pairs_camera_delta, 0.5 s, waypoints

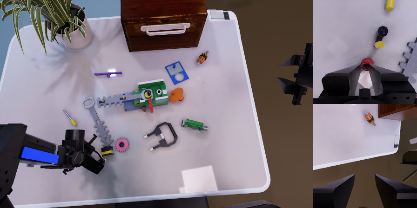R 401 -103 544, -8 -31 95, -1 -95 -31, 39. L -304 199 718, -18 14 97, 62 -75 22, 17. Camera 759, -2 -30 -95

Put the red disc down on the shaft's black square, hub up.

R: position x=+0 y=+0 z=+0 grip=-1 | L: position x=+26 y=-76 z=-23 rotation rx=-0.1 ry=+1.9 rz=+5.9 grip=-16
